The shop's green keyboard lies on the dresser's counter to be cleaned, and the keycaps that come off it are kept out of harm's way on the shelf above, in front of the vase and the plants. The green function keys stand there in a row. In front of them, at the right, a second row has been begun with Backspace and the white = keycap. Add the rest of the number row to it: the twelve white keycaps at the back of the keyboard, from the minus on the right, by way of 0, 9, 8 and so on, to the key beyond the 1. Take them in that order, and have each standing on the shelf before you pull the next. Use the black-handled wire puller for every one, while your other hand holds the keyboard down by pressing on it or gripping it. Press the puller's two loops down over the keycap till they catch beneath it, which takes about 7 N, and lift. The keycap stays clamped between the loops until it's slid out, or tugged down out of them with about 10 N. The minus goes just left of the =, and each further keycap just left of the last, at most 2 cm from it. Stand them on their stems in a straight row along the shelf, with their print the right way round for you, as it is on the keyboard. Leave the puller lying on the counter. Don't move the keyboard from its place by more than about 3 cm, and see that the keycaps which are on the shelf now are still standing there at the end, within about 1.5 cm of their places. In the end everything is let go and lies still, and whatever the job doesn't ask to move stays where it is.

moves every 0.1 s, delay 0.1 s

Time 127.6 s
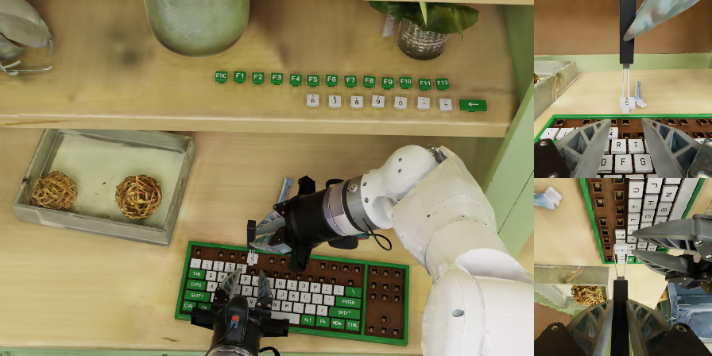C558 R500766386428568510486500401014e556672312 L501787381514526596599499486031e423760267

L502492506504499499500
L502493505503499499500
L501492507504499499500
L501491508504499500500
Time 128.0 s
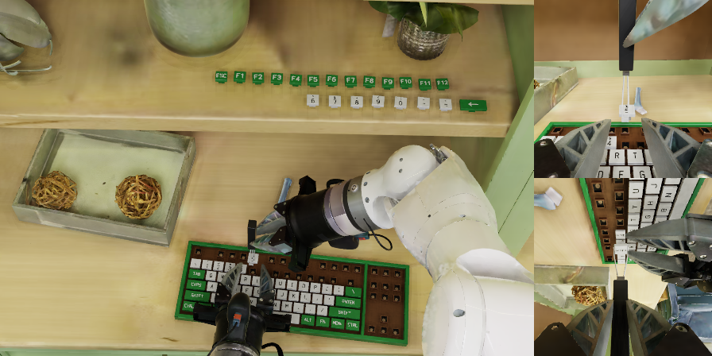C558 R500766386428568510486500401014e556672312 L501786383513521597599499487031e425760268

L501492507504499500500
L501493505503500499500
L500496502
L500495502
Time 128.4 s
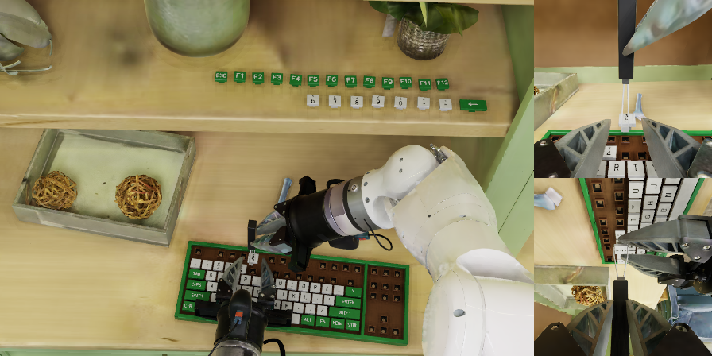C558 R500766386428568510486500401014e557672312 L502785385513518598599499487031e426760269

L500495502
L500495502
L499496501
L500497501
hold
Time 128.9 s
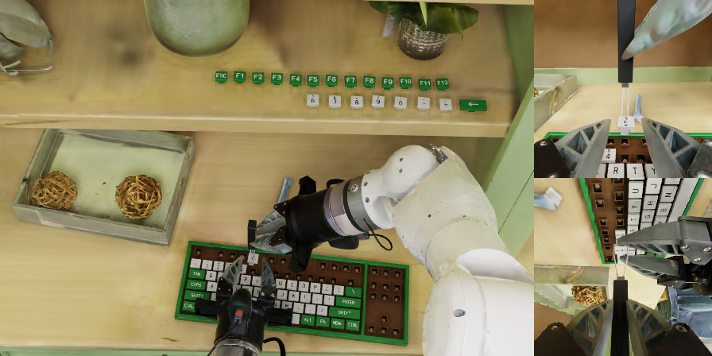C558 R500766386428568510486500401014e557672312 L502784385513517598599499487031e426760269

hold
hold
hold
L500500500500500500469
L500500500500500500469
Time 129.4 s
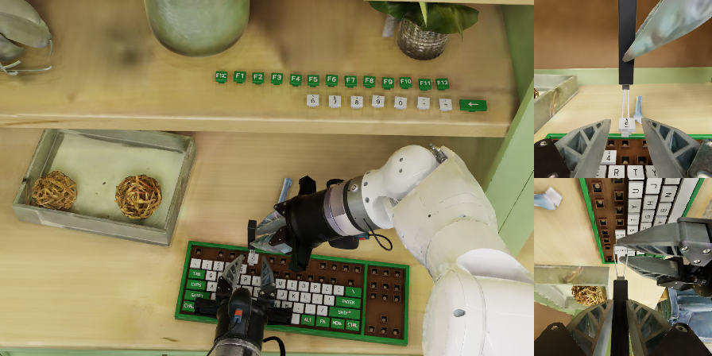C558 R500766386428568510486500401014e557672312 L502784385513517598599499487024e426760269

L500500500500500500483
L500500500500500500486
L500500500500500500486
L500500500500500500486
R500496500
R500491500
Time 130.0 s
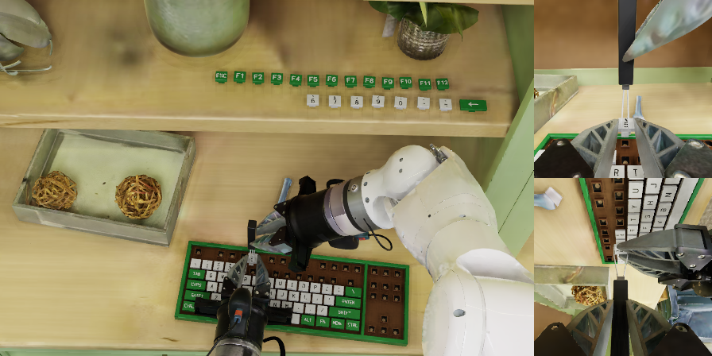C558 R500765385428568510486500401014e557671312 L502783385513517598599499487014e426760269

R500486501
R500483501 L499503499
R500487501 L498502487
R500496500 L497498476
